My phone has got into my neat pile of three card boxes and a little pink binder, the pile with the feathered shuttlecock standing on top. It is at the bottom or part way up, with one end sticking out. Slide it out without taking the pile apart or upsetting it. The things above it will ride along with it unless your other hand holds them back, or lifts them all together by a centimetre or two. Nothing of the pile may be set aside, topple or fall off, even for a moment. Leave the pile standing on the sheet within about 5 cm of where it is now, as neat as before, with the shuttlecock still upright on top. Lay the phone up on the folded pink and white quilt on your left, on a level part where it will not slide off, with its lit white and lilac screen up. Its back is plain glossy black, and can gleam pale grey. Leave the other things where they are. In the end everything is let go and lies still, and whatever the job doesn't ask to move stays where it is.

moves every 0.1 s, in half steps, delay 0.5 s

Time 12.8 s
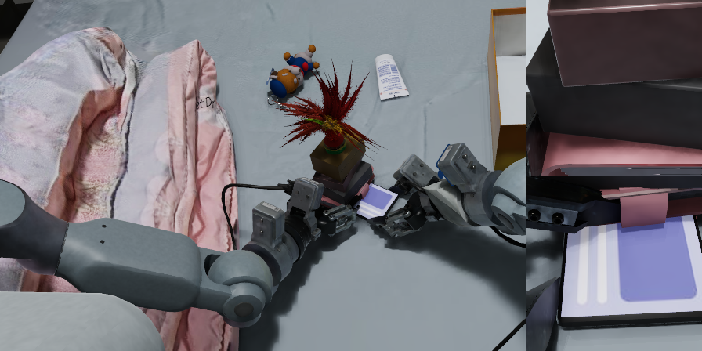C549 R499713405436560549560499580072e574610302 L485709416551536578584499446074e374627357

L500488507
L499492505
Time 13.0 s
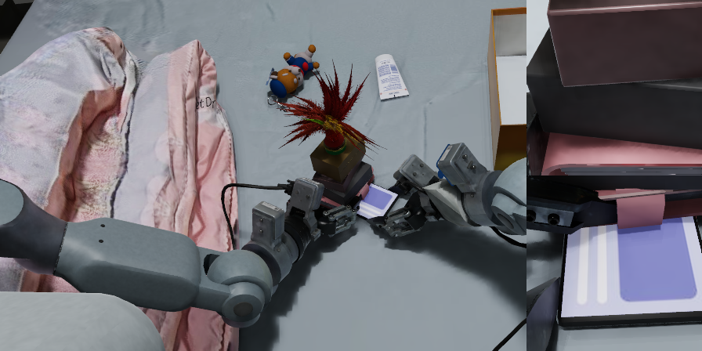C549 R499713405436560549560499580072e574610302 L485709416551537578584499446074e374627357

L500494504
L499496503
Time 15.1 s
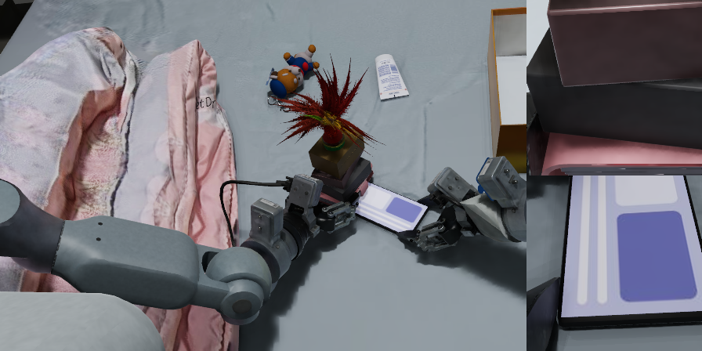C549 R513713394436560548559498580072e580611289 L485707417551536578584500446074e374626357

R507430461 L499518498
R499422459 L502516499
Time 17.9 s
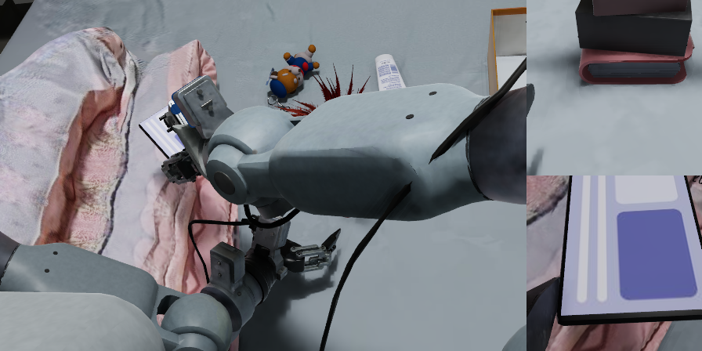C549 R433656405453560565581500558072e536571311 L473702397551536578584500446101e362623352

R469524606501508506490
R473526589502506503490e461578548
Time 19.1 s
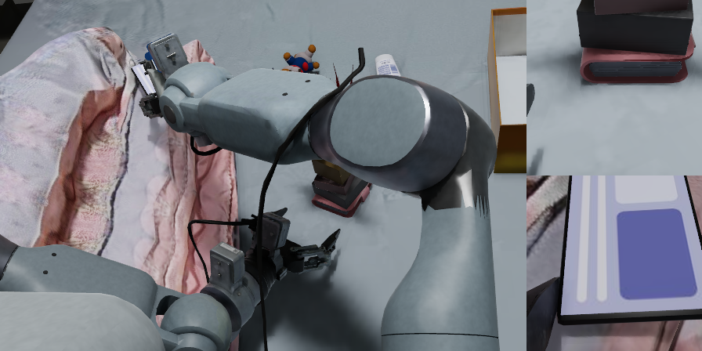C549 R415672452459556572588504548072e511603340 L472702397550536579584500446101e361624352

R505496504
R504498502
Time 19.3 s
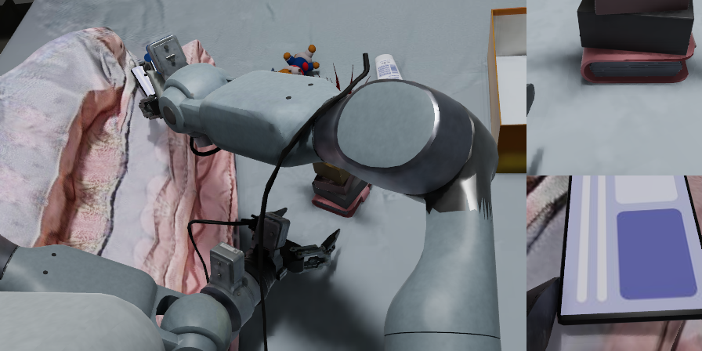C549 R415673452458556571588505548072e512604341 L472702397550536579584500446101e361624352

hold
hold
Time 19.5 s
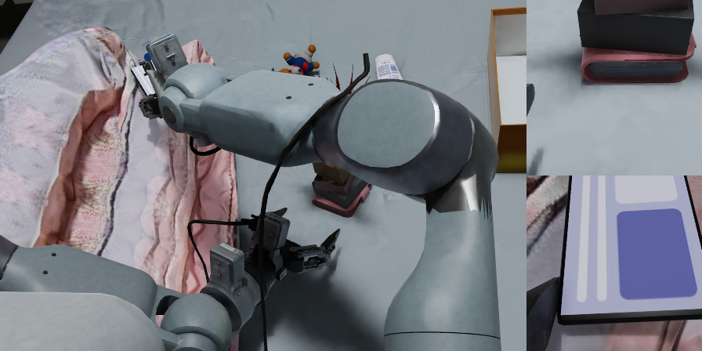C549 R415672452458556572588505547072e512604341 L472702397550536579584500446101e361624352

hold
R498504501
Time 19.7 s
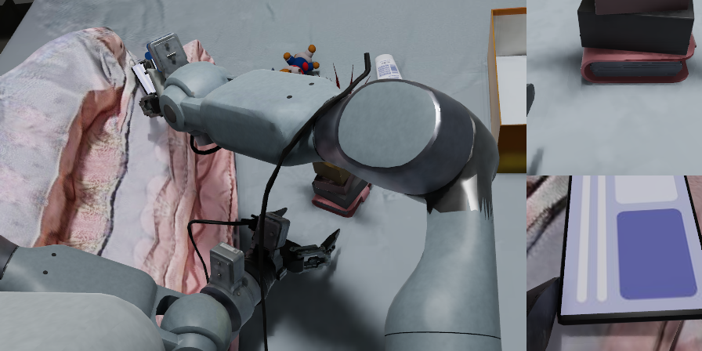C549 R416672453458556572588505547072e512604341 L472702397550536579584500446101e361624352

R497510502
R496512500
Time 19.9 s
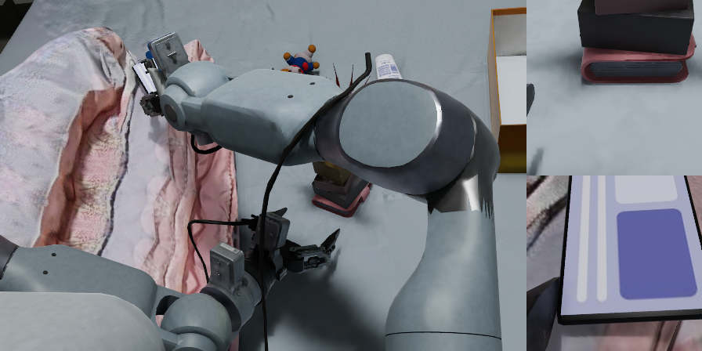C549 R416672453458556572588505547072e512604341 L472702397550536579584500446101e361624352

R495514499e507532508
R495516499e509538508
R495516499
R497512499
R498512501
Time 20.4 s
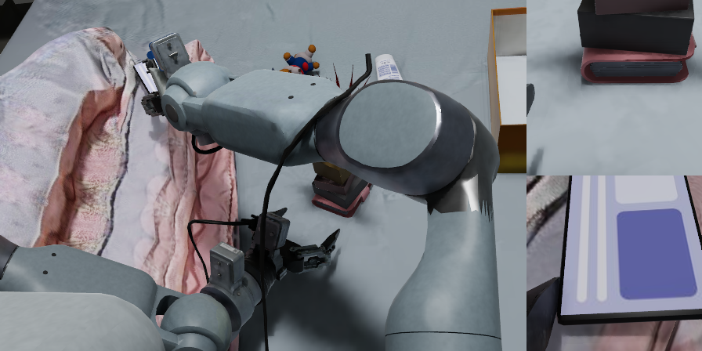C549 R416673453459556572588505547072e512606341 L472702397550536579584500446101e361624352

R497512499e507526505
R496514498e507532505
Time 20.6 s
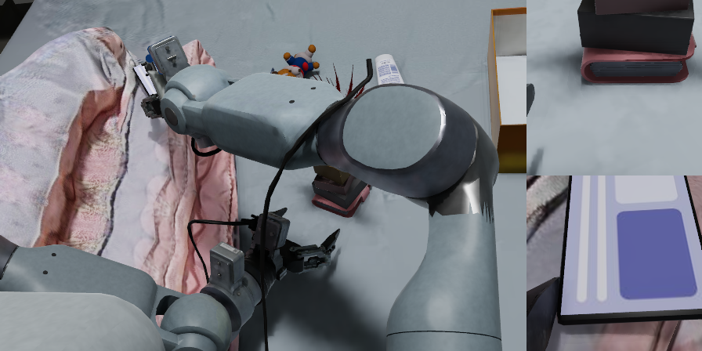C549 R415675453459556572588504547072e513608342 L472702397550536579584500446101e361624352

R497516495
R497518495
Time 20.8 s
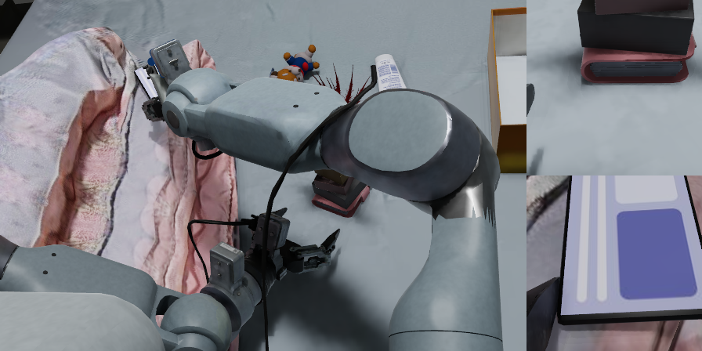C549 R415676453459556572588505547072e513610342 L472702397550536579584500446101e361624352

R497520495
R500500500500500500490
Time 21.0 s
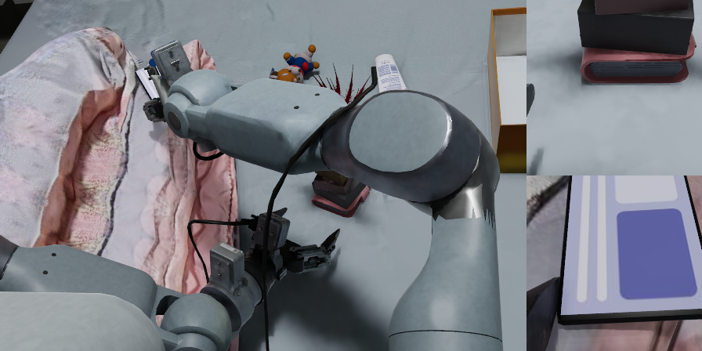C549 R415676454459555572588504547072e514612342 L472702397550536579584500446101e361624352

R500500500
hold
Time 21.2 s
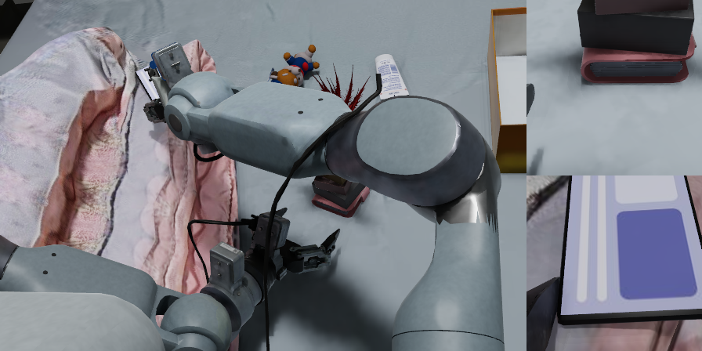C549 R415677454459555573588505547072e514614343 L472702397550536579584500446101e361624352

hold
R499504498
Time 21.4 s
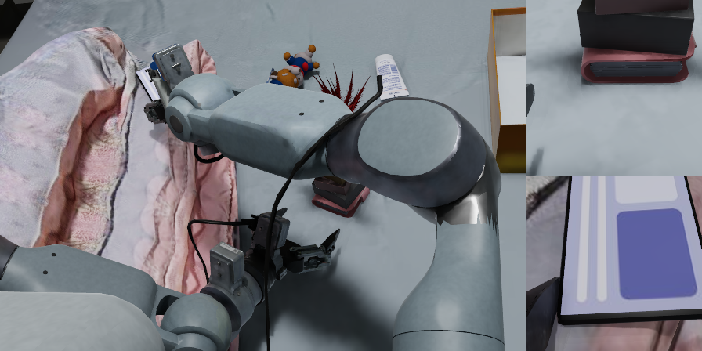C549 R415677454458555573588505547072e514614343 L472702397550536579584500446101e361624352

R499502498500500500515
R499502498500500500515
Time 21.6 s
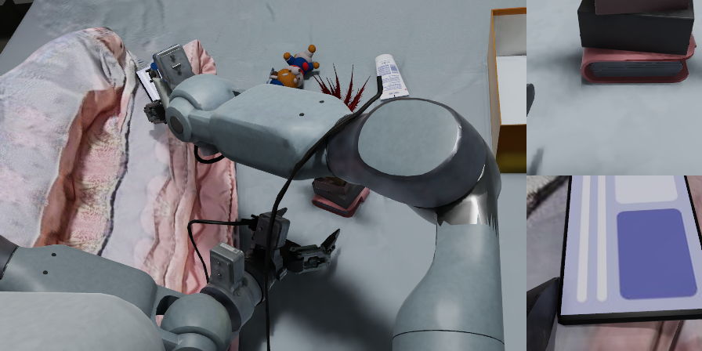C549 R415677454459554573588505546072e514614343 L472702397550536579584500446101e361624352

R498502497500500500513
hold
R502494492e514516501
R506484487e522514499
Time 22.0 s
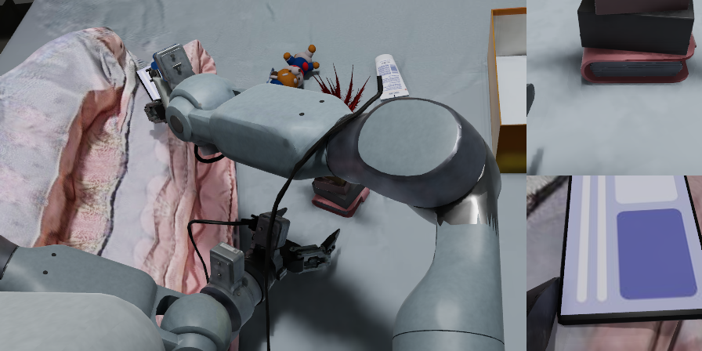C549 R415677454459554573588505546073e514614343 L472702397550536579584500446101e361624352

R512466472
R517452458
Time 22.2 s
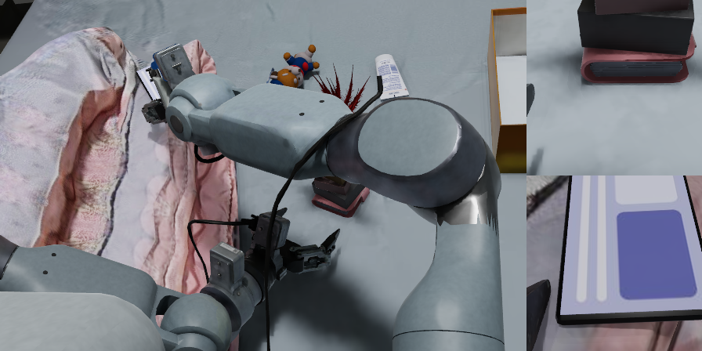C549 R415677454459554573589505546085e514614343 L472702397550536579584500446101e361624352

R520442454
R519442452
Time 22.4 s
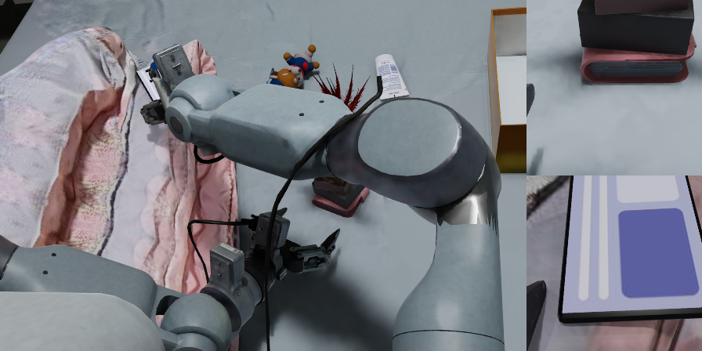C549 R416676454459554573588504546086e516615343 L472702397550536579584500446101e361624352

R510458462
R506470474
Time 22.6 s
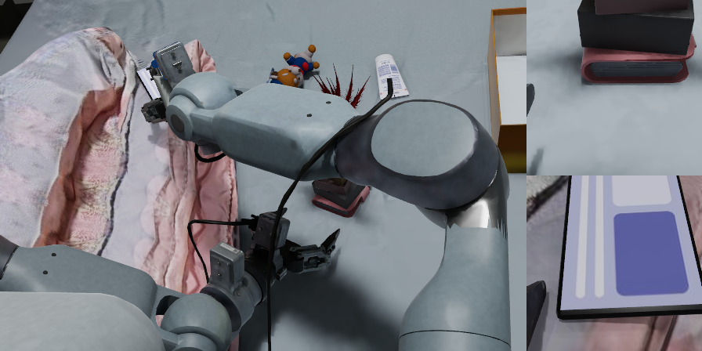C549 R417674452459555573589505546086e519615342 L472702397550536579584500446101e361624352

R501488486
R500494496e507508500
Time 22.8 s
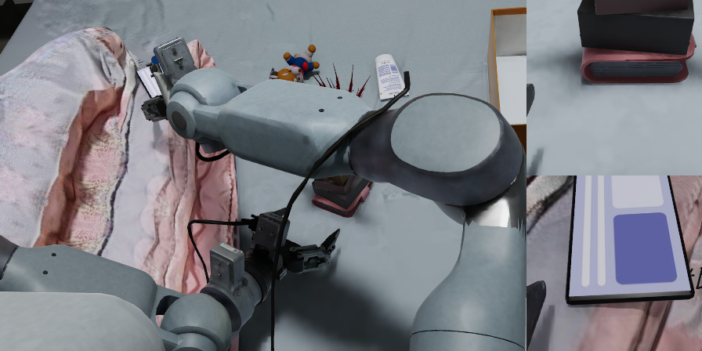C549 R420668447459554573589505546086e523612340 L472702397550536579584500446101e361624352

Re504510502
hold
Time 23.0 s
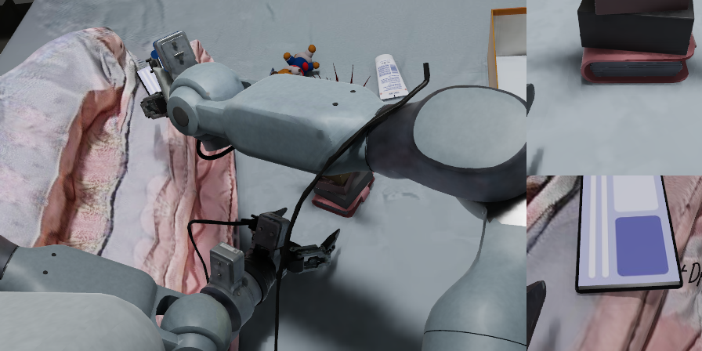C549 R422663444459554573589505546086e527609339 L472702397550536579584500446101e361624352

hold
hold
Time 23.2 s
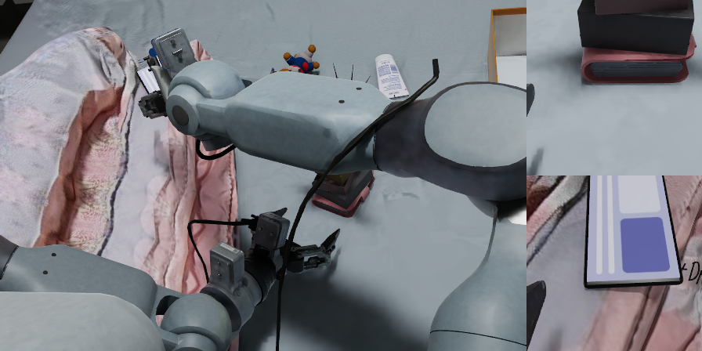C549 R422662442459554573588505546086e528608338 L472702397550536579584500446101e361624352

hold
hold
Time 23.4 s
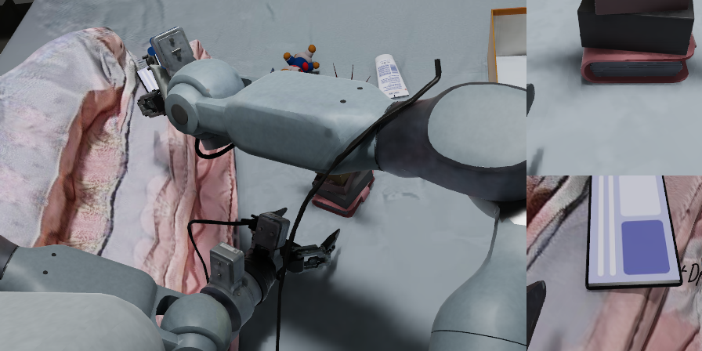C549 R422662442459554573588505546086e528609338 L472702397550536579584500446101e361624352

hold
hold
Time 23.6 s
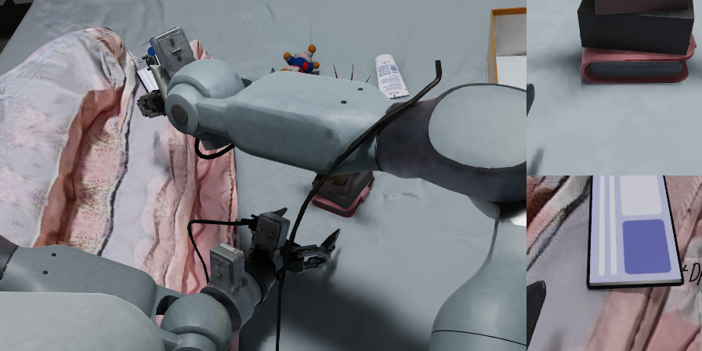C549 R422662442459554573588505546086e528609338 L472702397550536579584500446101e361624352

hold
hold
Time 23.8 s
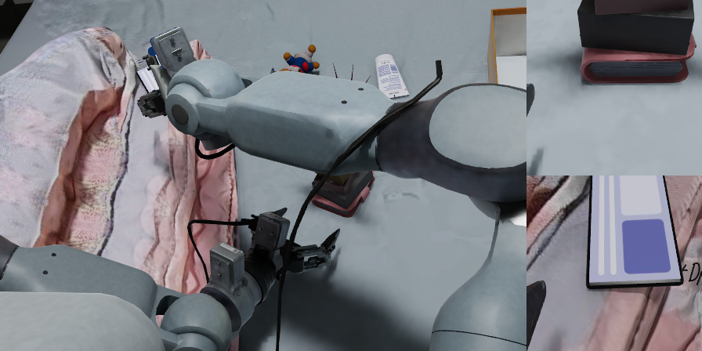C549 R422662442459554573588505546086e528609338 L472702397550536579584500446101e361624352

hold
hold
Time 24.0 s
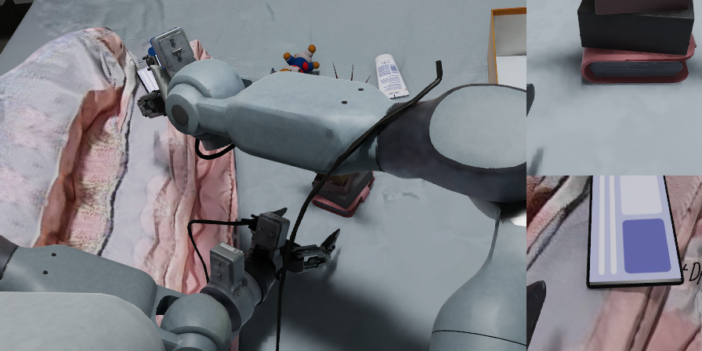C549 R422662442459554573588505546086e528609338 L472702397550536579584500446101e361624352

hold
hold
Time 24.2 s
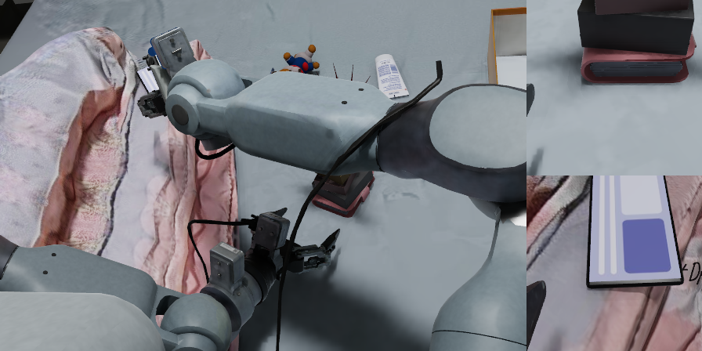C549 R422662442459554573588505546086e528609338 L472702397550536579584500446101e361624352

done
